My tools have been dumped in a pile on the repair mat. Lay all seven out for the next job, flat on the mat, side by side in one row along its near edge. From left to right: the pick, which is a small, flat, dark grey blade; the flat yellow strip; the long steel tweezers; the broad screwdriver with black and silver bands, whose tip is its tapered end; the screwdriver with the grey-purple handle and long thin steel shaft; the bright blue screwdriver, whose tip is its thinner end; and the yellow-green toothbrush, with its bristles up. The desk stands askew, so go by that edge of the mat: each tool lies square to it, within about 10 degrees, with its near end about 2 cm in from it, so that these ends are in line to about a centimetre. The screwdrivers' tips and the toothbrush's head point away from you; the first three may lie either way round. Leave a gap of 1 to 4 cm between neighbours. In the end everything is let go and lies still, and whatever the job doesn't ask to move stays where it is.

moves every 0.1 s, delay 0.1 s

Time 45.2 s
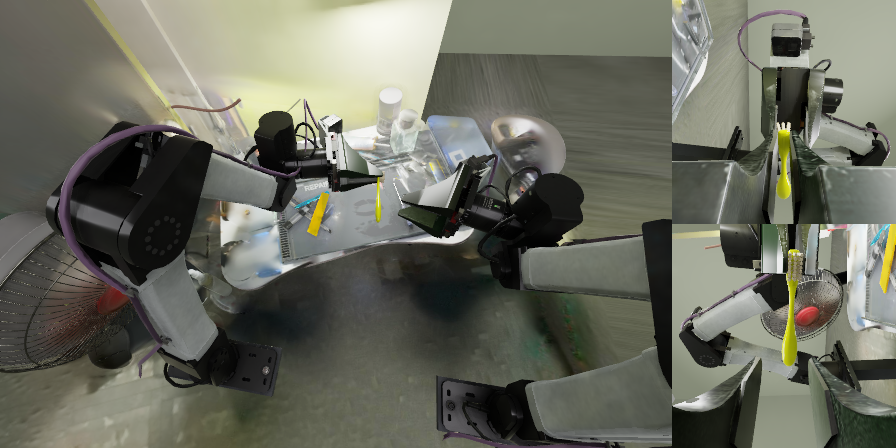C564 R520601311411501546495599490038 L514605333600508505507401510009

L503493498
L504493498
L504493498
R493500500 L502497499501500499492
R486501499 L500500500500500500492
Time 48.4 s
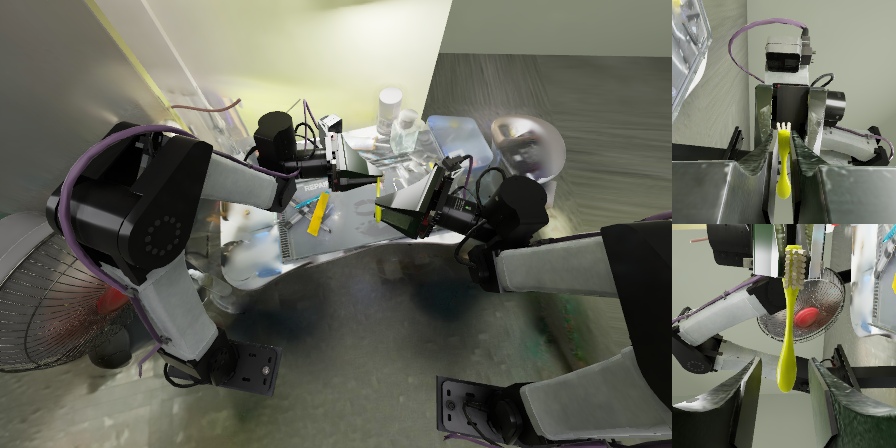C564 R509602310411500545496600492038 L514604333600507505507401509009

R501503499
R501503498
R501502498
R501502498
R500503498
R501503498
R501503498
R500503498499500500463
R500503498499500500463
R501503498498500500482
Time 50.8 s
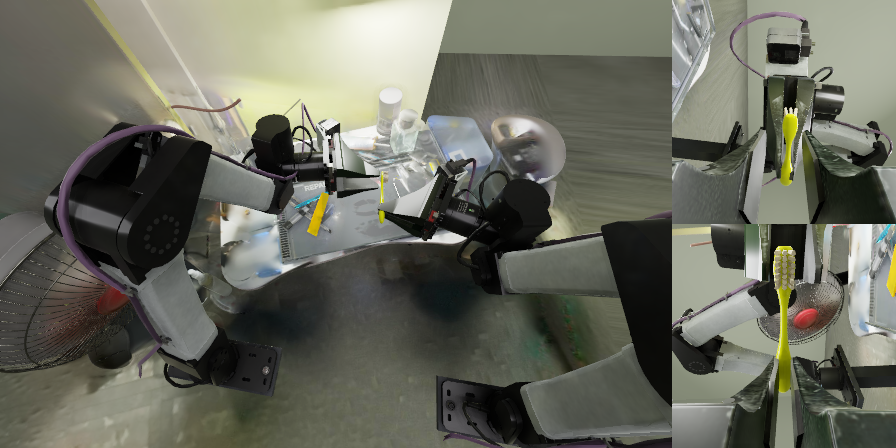C564 R512603310412501547496599490009 L511606332600508504508401512030

R519503498502499488492 L473491495506501508500
R514501498503499485492 L480492491506502510500
R513502501504499482492 L484497490505502513500
R513506504503500480492 L485499493505502514500
R516511505502501476492 L483500495506501517500
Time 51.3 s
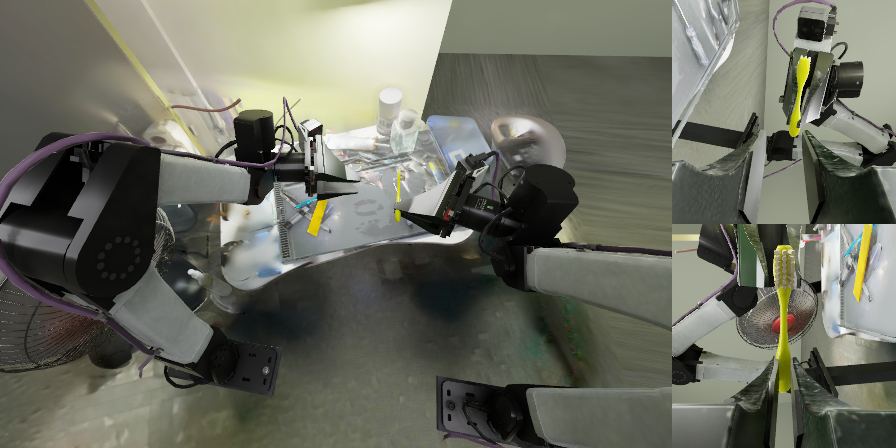C564 R518604312414512550511599494009 L503607330598519503519402508030

R518513506502501473492 L481501495507500520500
R522515506502501468492 L478503492508501525500
R525516506502500464492 L475505489508502529500
R529519505501499459492 L470507485509504535505
R531519503501497455492 L467510481509505540505
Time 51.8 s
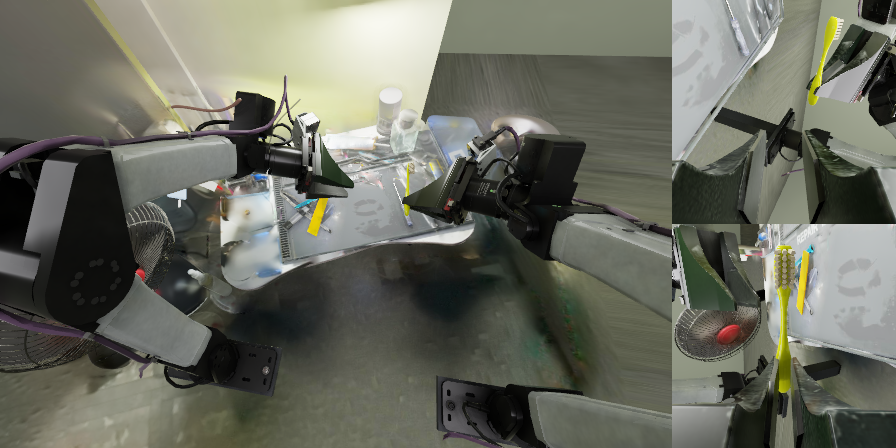C564 R525609317424539553545590498009 L498610329590543504543410498031

R532520502499494452492 L464512477508508544500
R532522500497492450492 L462512475508510546500
R533526500493489450492 L460511474507512548500
R536530498490489450492 L457510474506512549500
R537530498488488452492 L455508476505512549505
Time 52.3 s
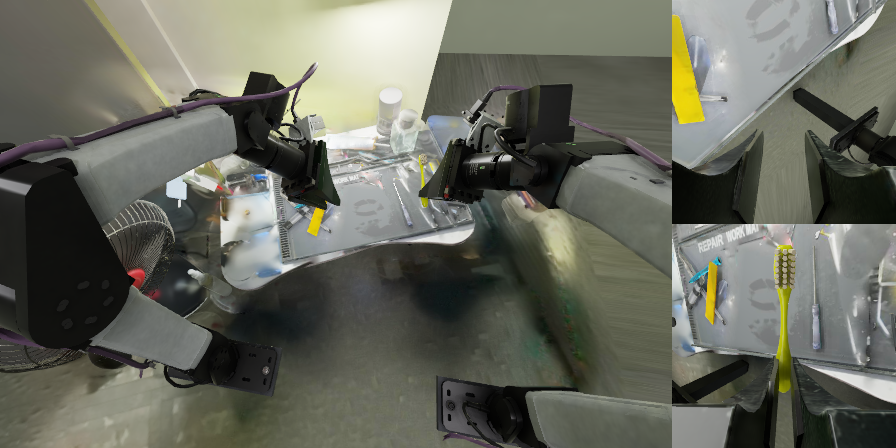C564 R534615324454573551586551505009 L489617324558581503580443482034

R537526497488488455492 L454507478504512548505
R532525498489490463492 L456509483502510543500
R528525497490492470492 L459513487500508538500
R521527497492494480492 L467521492499505529500
R514527500494496488492 L474525495498504522500
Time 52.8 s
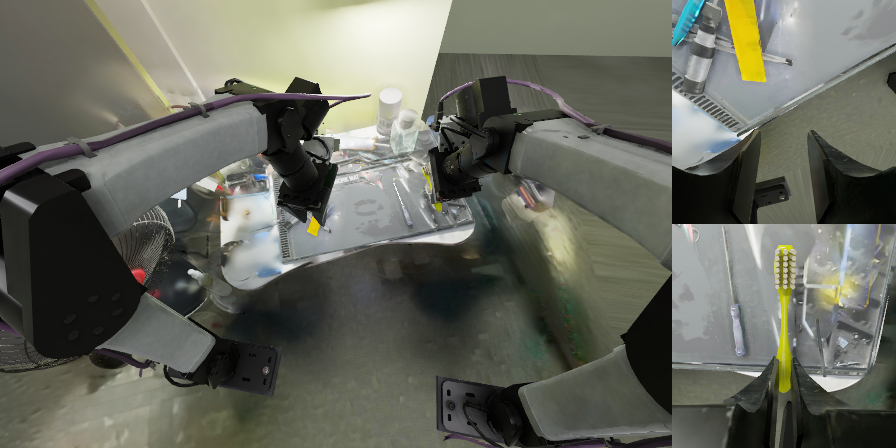C564 R543627327486591538599509514009 L480624318515599503593487467039

R508515501497497493492 L480516496499502514500
R505505502499498496492 L484509496499501510500
R503498501500498497492 L488503498500501506500
R502497500 L491501499500501505500
R501497499 L492501498499501505500
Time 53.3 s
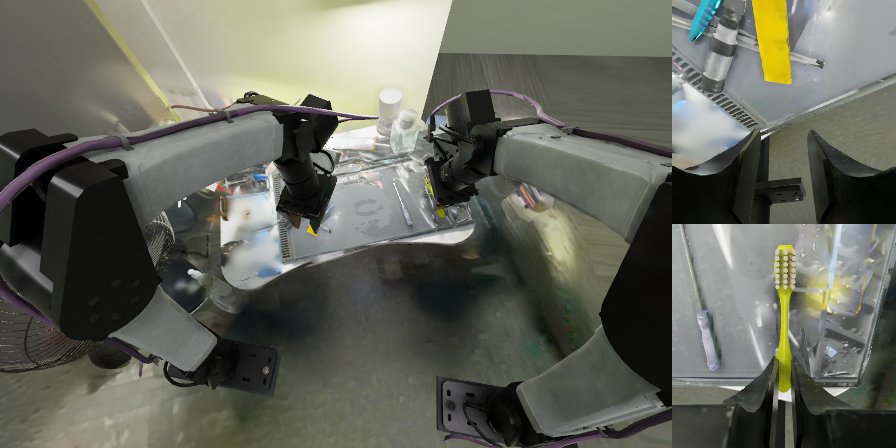C564 R546633327492593535599503515009 L476629317503600502594498465039

R501497498 L492501498499501504500
R500497498 L492501498499501504500
R500497498 L492500498499501504500
R500497498 L492500498499501504500
R501497498 L492500497499501504500
R501497498 L492500497499501504500
R501497498 L492500497499501504500
R501497498 L492500497499501504500
R500497498 L492500498499500504500
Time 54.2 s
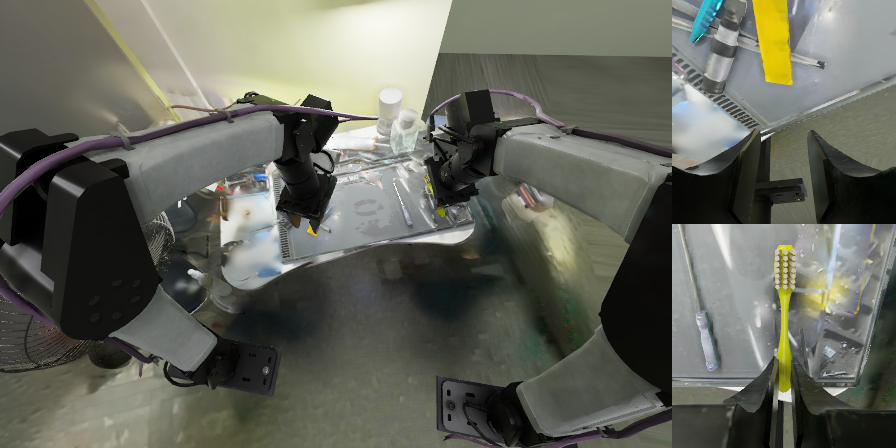C564 R546633328493593535599502516009 L476629318503600502593498464039

R500497498 L493500497499500504500
R500497498 L494500497499500503500
R500497498 L495500496499500503500
R500497498 L495500496
R500497498 L495500496
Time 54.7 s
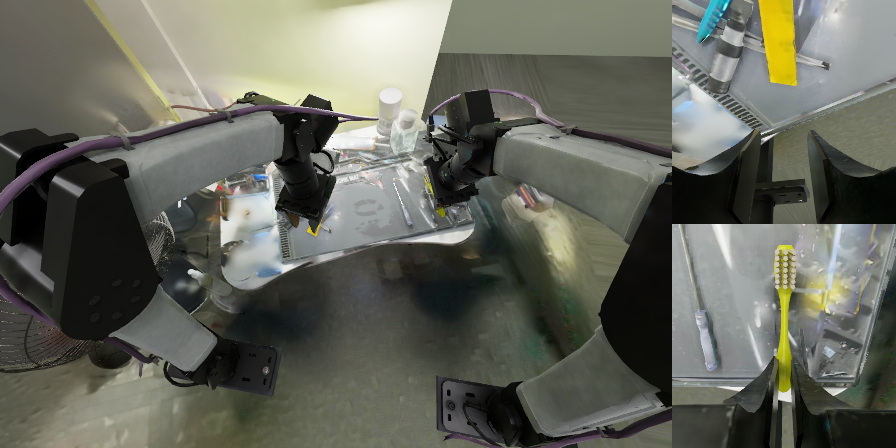C564 R546633328493593535599501516009 L475629318501600503593500464039

R500497498 L496500496
R500498499 L496500496
R500498499 L496500496
L496500496
L496500496
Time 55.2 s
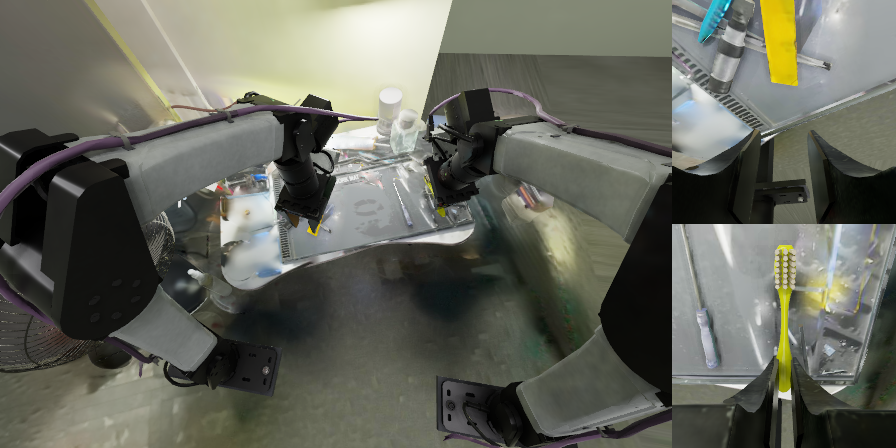C564 R546632327493594534599501517009 L475629318501600503593500464039

L496500496
L496500495
L497500495
L497500495
L498500496
L498500496
R500504502 L498500496
R500507503 L498500496
R500510504501500501492 L498500496
R500510504 L498500496
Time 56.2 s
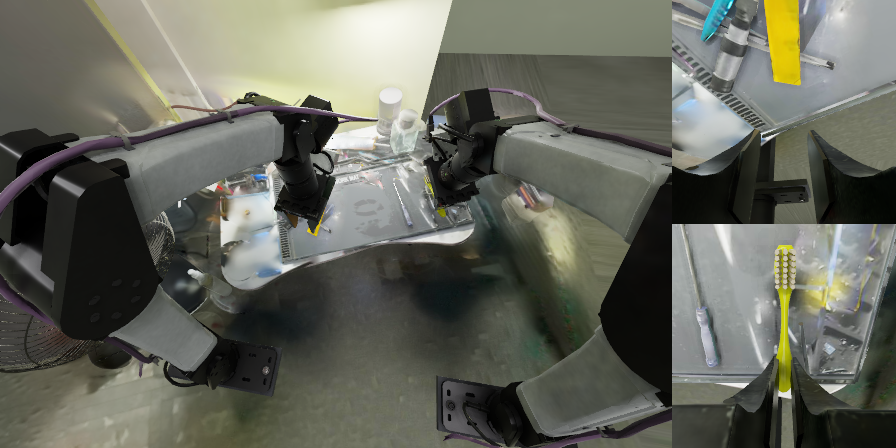C564 R546632327493594534599501517009 L474629318500600503593501464039

R499513505 L499500497
R499515506 L499500498
R499517506502500501492
R499517506
R499515505
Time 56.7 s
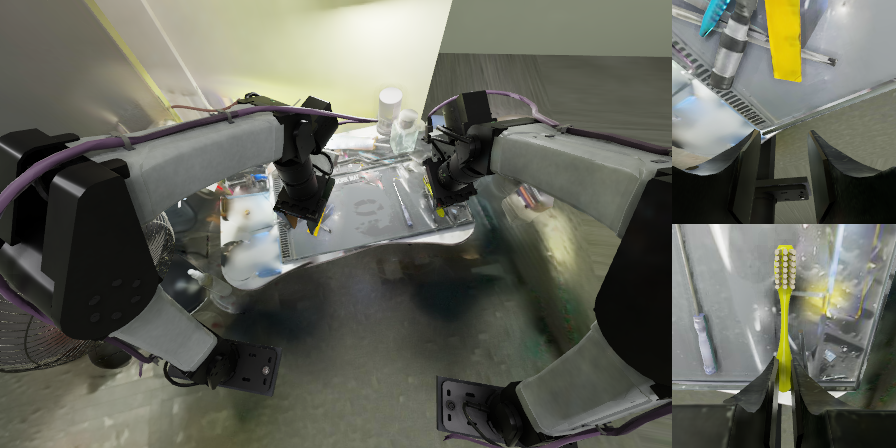C564 R546634328493594534599501517009 L474629317499600502593502464039

R500514502
R500514500
R500513499
R500513498
R500513498
R500513498
R500513498
R500513498
R500513498
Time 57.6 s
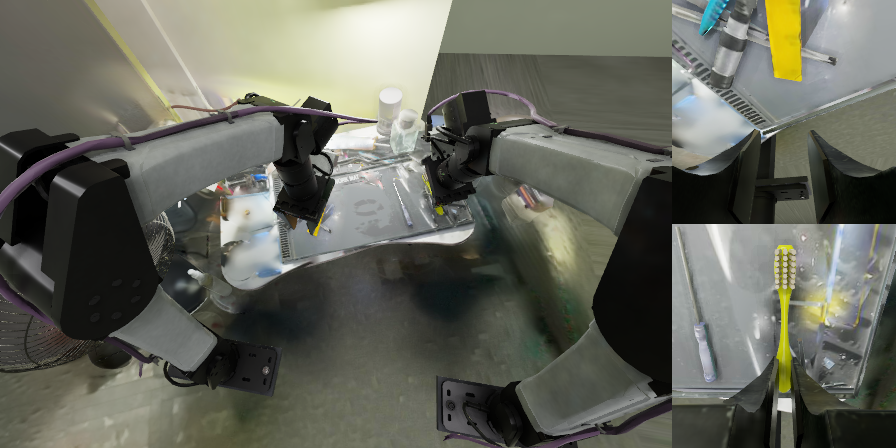C564 R546634330493593536599501517009 L474629317499600502593502464039

R500511499
R500506500
R500502501
hold
hold
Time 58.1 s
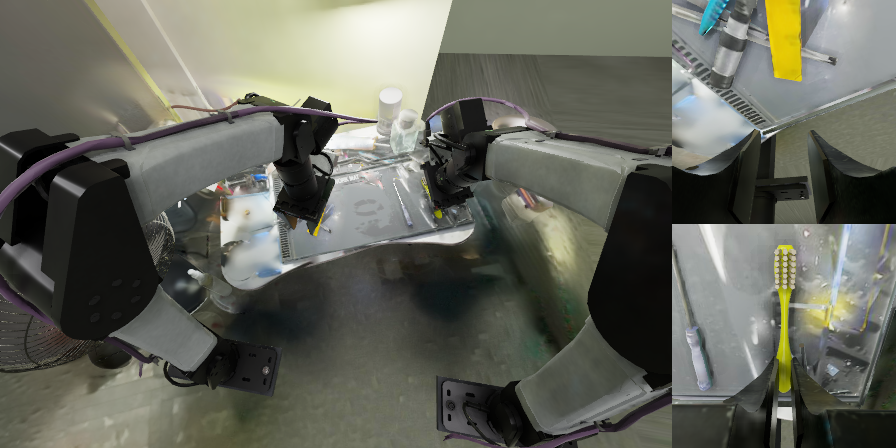C564 R546637329493593535599501517009 L474629317499600502593502464039

hold
hold
R500500500500500501514 L503513505500496499500
R500499500500500501511 L506527510500492499500
R500484501504500501509 L508534514501491499500
R500469503507500501500 L511536518503491498500
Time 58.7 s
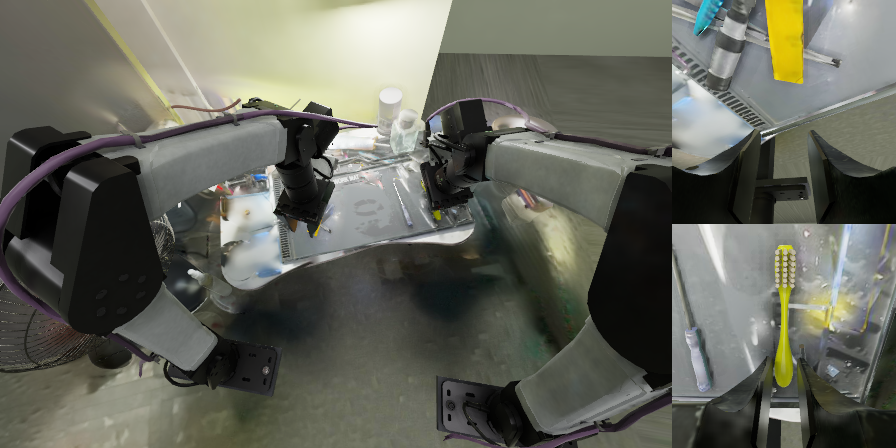C564 R546638329493593535599501517020 L473633316497600499594502466039

R500467503508500501500 L511523519505492497500
R504454499510501501500 L511516520506494496500
R507447493510503501500 L510514519505495496500
R508451489509503501500 L509513516505496497500
R513455481506505501506 L508510514504496497500
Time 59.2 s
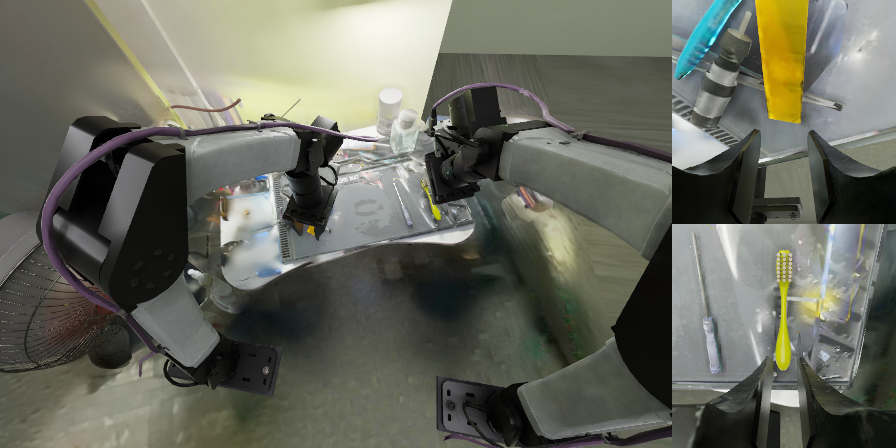C564 R546628330492589544599501517020 L475641318497600499595502469039

R521462472503507501506 L507506512504497497500
R525466468501509501500 L506505511504497497500
R528467465500510501507 L505505510503497498500
R527468463499510501507 L505504509503497498500
R528470460498511501505 L505504509503497498500
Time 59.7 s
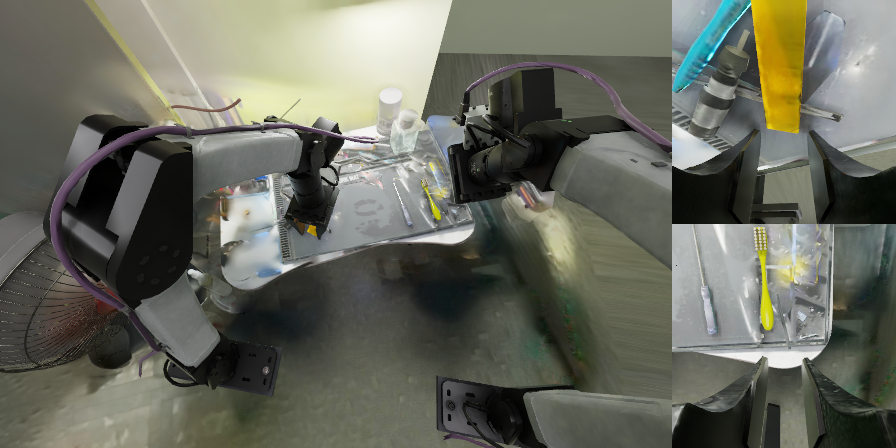C564 R553615322495587550599500511029 L475642319498600499595502470039

R522477465498509501500 L505504509503497498500
R521478464498509501507 L504504509503497498500
R522478462498510501507 L504504509503497498500
R525475460498511501505 L505504509503497498500
R521477465499509501500 L505504509503497498500
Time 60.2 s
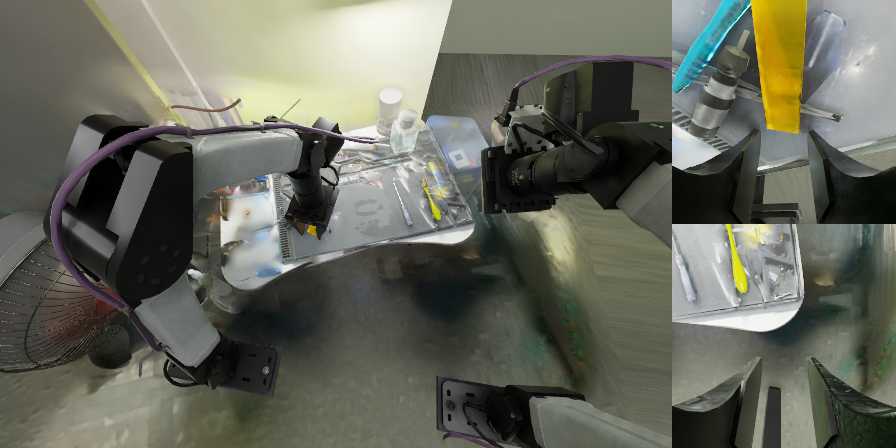C564 R562607312500587550600500500038 L475642319498600499595502470039

R517480468499508501507 L505504509503497498500
R514483470498506502507 L504504510503497498500
R513485472498506502500 L504504509503497498500
R511485475499505501500 L504504508503497498500
R507485478500503501500 L504503507502497498500
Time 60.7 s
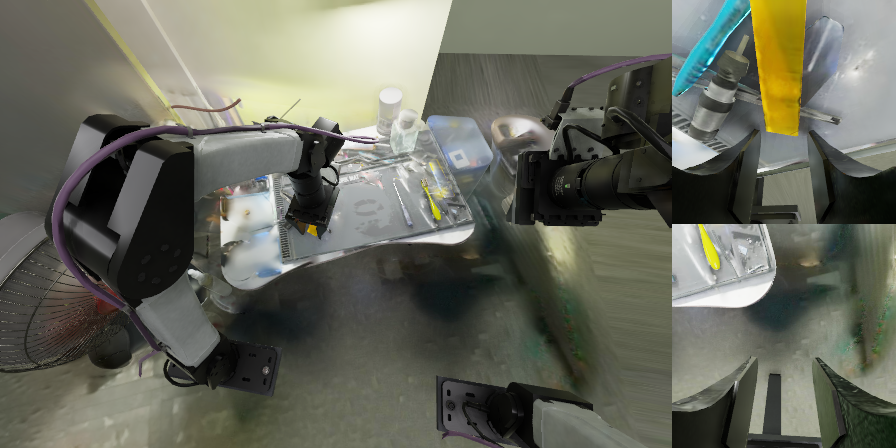C564 R570602303505587549599500489045 L476643320498600500595502470039

R505485481 L503503507502497498500
R504485483501502501500 L503503506502498499500
R504486485 L503503506502498499500
R503486486501502501500 L503503506502498499500
R504485486 L503503506502498499500
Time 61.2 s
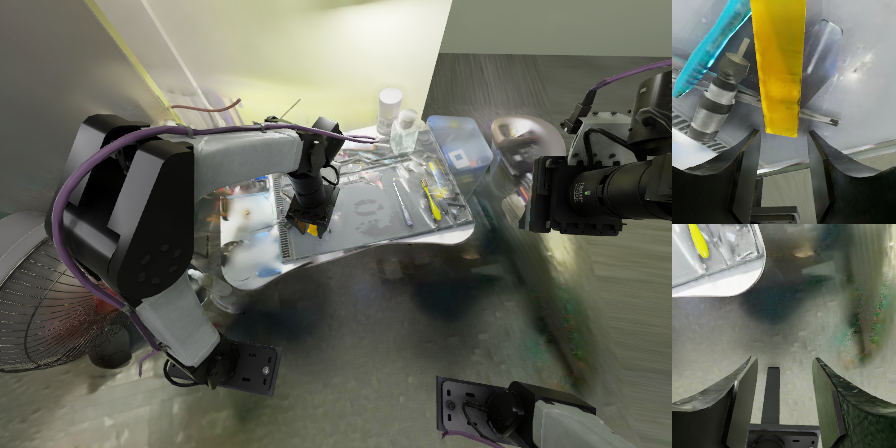C564 R572600299506588548599500486045 L476643320498600500596502471039

R502485488 L503503506502498499500
R501485490 L502502506
R499485492 L502502505
R499485494503501501500 L502502505
R499485494503501501500 L502502505
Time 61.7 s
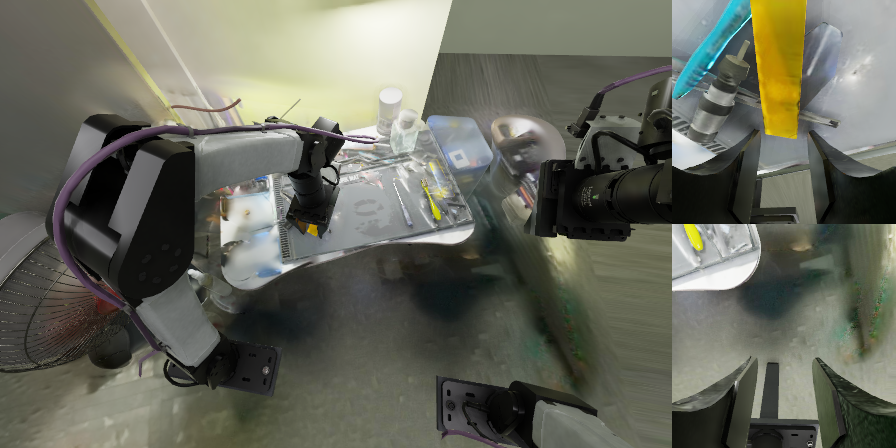C564 R573600297507588546599500486045 L476643320499600501596502471039

R500485495503501501500 L502502505
R500485495503501501500 L502502505
R500485495503501501500 L502502505
R499485495503501501500 L502502504
R499485495503501501500 L502502504
R499485495504501501500 L501502504
R499485496504501501500 L502502504
R499485496504501501500 L502502504
R499485496504501501500 L502502504
R499485496503501501500 L501502504
R499485496503501501500 L502502504
R500485496503501501500 L502502504
R500485496504501501500 L501502504
R500485496504501501500 L502502504
R499485496504501500500 L502502504
R499485496504500500500 L502502504
R499485496503501500500 L502502504
R499485496503501500500 L501502504
R499485496503501500500 L501502504
R499485496503501500500 L501502504
R499485496503501500500 L502502504
